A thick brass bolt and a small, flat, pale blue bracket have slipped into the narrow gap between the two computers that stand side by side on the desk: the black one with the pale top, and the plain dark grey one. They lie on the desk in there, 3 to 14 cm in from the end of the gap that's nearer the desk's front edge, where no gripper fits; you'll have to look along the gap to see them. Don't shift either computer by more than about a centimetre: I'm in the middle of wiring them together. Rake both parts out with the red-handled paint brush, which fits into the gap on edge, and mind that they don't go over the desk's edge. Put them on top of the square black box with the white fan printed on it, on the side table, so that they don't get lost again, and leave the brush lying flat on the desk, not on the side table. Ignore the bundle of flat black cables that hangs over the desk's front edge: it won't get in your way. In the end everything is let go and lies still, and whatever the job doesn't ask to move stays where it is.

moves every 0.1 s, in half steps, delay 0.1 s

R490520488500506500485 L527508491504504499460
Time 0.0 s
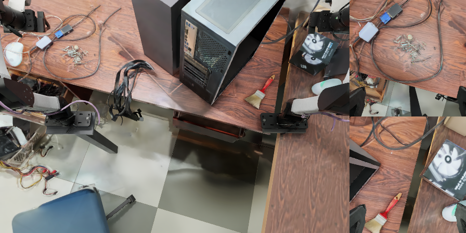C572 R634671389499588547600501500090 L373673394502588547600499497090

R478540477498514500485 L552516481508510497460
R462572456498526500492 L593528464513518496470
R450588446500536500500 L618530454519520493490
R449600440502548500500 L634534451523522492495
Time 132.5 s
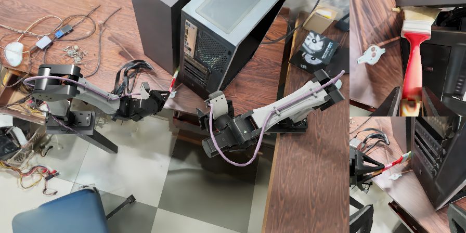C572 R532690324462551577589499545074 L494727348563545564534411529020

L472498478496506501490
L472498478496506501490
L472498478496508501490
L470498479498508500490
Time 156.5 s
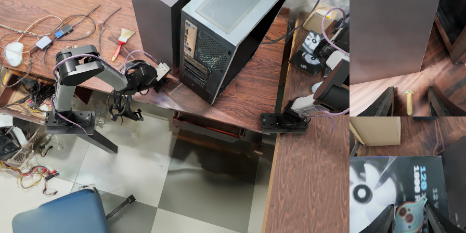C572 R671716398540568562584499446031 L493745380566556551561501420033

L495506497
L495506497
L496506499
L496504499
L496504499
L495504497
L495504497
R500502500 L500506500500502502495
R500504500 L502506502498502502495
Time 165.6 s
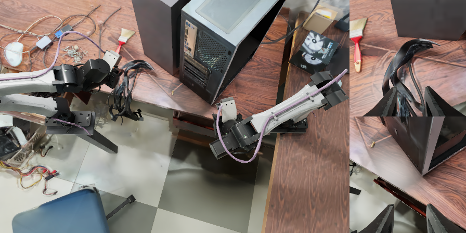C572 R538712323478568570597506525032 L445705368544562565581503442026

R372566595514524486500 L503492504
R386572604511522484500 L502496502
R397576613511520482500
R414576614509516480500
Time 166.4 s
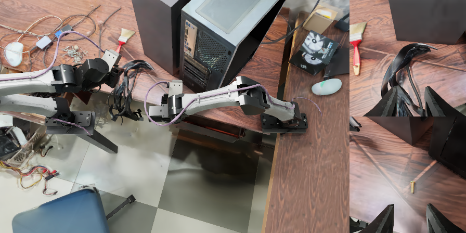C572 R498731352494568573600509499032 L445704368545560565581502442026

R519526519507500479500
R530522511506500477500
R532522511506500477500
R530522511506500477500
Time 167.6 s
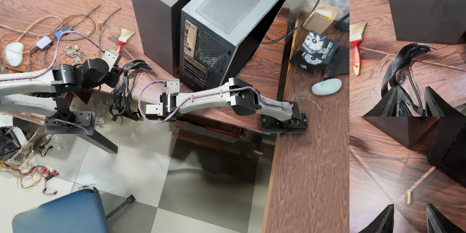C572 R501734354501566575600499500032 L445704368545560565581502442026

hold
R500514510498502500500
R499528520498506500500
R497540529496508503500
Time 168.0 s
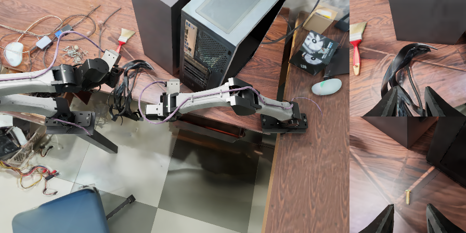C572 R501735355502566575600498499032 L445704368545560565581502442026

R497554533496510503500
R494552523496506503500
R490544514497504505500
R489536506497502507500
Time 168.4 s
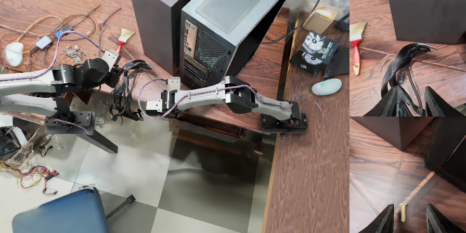C572 R502741360506566575600497495032 L445704368545560565581502442026

R490534504497500505500
R492530501
R496526499
R498522498
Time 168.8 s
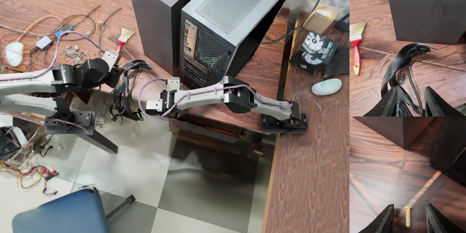C572 R501743361504566575600499495032 L445704368545560565581502442026

R498520498
R500518498
R500518498
R500518498
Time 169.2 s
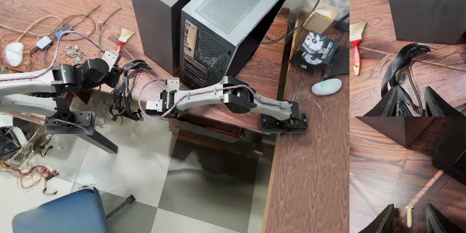C572 R501744361504566575600499495032 L445704368545560565582502442026

R502514498
R500508498
R502506498
R500506498
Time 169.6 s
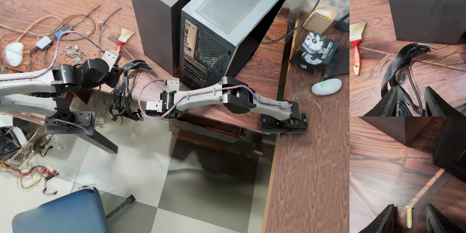C572 R501745361504566575600499495032 L445704368545560566582502442026

R500506498
R500506498
R502506498
R500506498
R500506498
R502506498
R500506498
R500504498
R500504498
R500504500
R500504500
R500504498
R500504498
hold
R500504498
hold
R501504504498502500495
R501504508498500500495
R503504508500500498492
R505502507502500498492
R507504505502500498492
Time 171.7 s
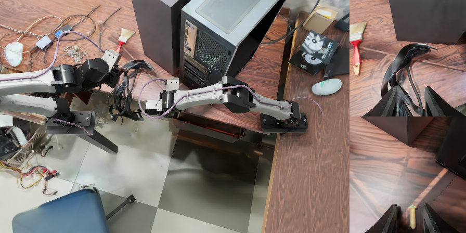C572 R500745361503567574600501495021 L445704368545560566582502442026

R509504505501500496492
R509502503501500496492
R509502503501500496493
R509504503501500496494
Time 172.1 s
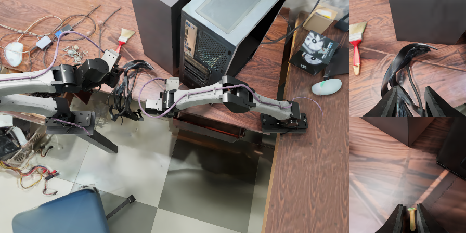C572 R500745362503567574600501495011 L445704368545560566582502442026

R511504502501500496495
R511504502501500496495
R511504502501500494495
R511504502501500494495
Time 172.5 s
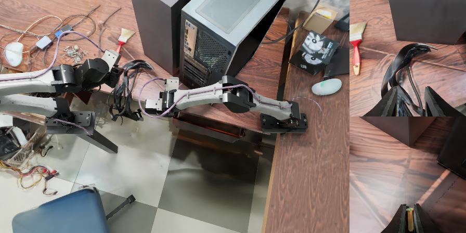C572 R499745362503567574600501495007 L445704368545560566582502442026

R511504502501500494506
R511504502
R511502502
R510502500
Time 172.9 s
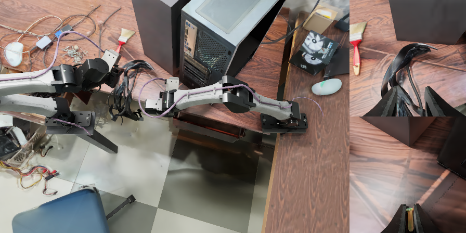C572 R499745362503567574600501495007 L445704368545560566582502442026

R510488500
R510472500
R516452487501498496500
R516434475500496498500
R513424467500494502500
R506418464501494506500
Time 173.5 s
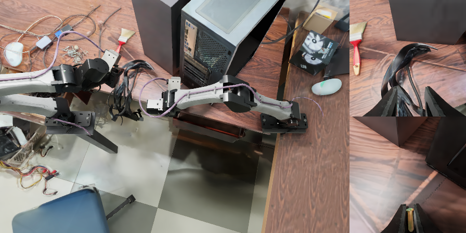C572 R505745361508569572600493495007 L445704368545560566582502442026

R491418471504494513500
R478418479507494517500
R470418491510496521500
R467418495512496522500
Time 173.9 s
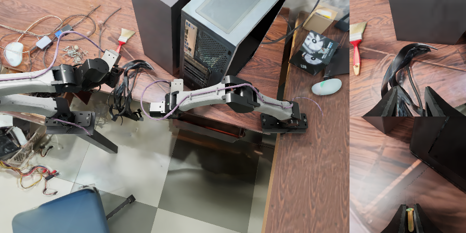C572 R508745357510570570599489497007 L445704368545560566582502442026

R467418497512498522500
R467418497512498522500
R469422497512498520500
R472432503511498518500
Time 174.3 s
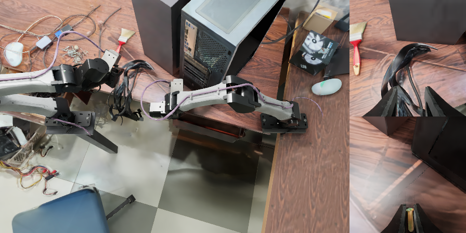C572 R506741356507570571600492498007 L445704368545560566582502442026

R479452506509500515500
R491478508505500507500
R497498507
R499508504
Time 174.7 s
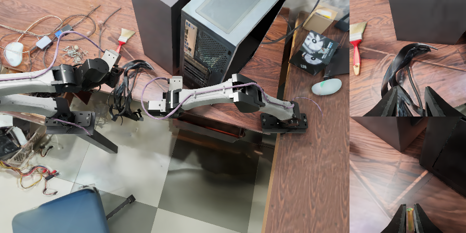C572 R504734357502568574600498498007 L445704368545561566582502442026

R498508502
R500508502
R500508502
R502508502
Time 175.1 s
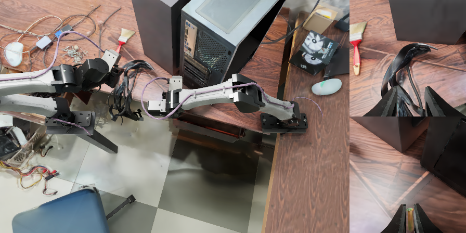C572 R503734357502567574600500498007 L445704368545561566582502442026

R502508500
R504508499
R504508499
R504508499
R519496481502498500500
R532484462503496504500
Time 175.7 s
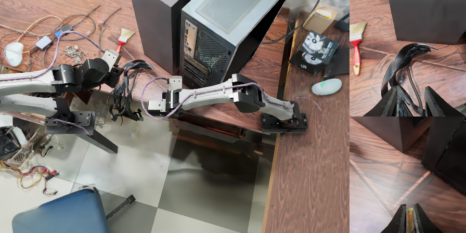C572 R504735357502567574600499498007 L445704368545561566582502442026

R564458432505490505500
R575424404504484512500
R591404391504480513500
R599402390504478513500
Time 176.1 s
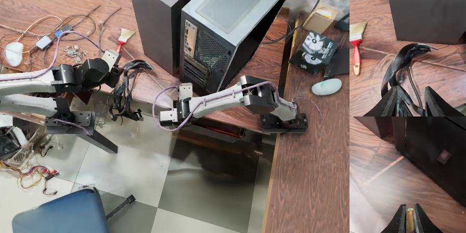C572 R518729343498567575600495508007 L445704368545561566582502442026

R620414405505476507500
R636426416504476501500
R656430439504478497500
R665428456504480497500
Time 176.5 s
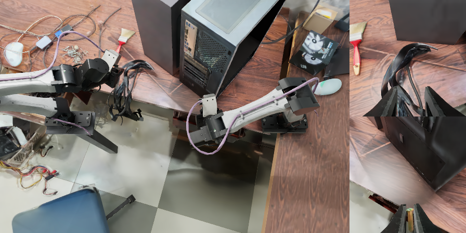C572 R539716327483566574597498524007 L445704368545561566582502442026

R672432497503492495500
R673438530503502493500
R666450569502516489500
R658458593500526486500
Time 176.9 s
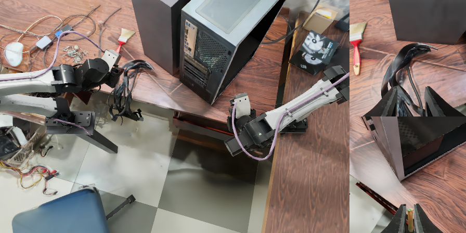C572 R564706329478565573596500529007 L445704368545561566582502442026

R647468605497532484500
R643472612497536484500
R629480604497534484500
R614484596497530484500
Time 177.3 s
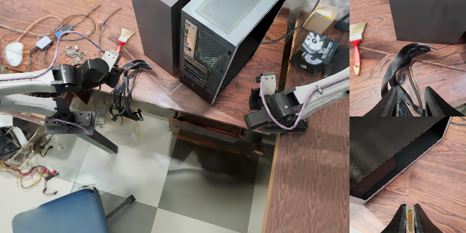C572 R585700347493566575600503507007 L445704368545561566582502442026

R591488584497526484500
R574490577498520486500
R556490570498516490500
R546492567497512492500
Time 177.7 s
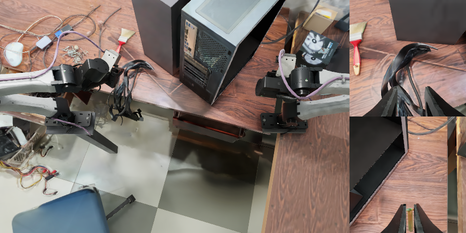C572 R602697361511566574599502484007 L445704368545561566582502442026

R540494566497508496500
R536494567498506498500
R534494571498502502500
R533492576501500504500
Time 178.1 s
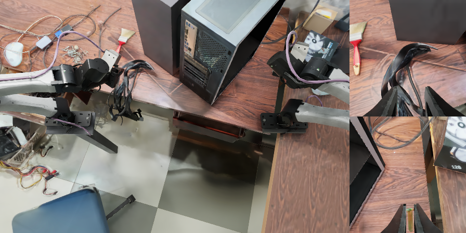C572 R615696370525566571595498468007 L445704368545561566582502442026

R540490582505498505500
R541488588507496507500
R551488597511492506500
R558488606513490504500
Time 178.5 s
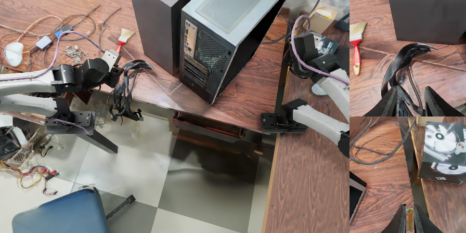C572 R628696380534567566590498455007 L445704368545561566582502442026

R578492615514490502500
R596492622516490501500
R607498620516494501500
R611496615516496501500
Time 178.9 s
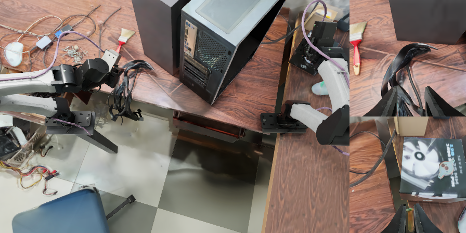C572 R649702392541570559584496447007 L445704368545561566582502442026

R585486597514496502500
R565468582518498501500
R531458564520494499500
R510462547518492499500
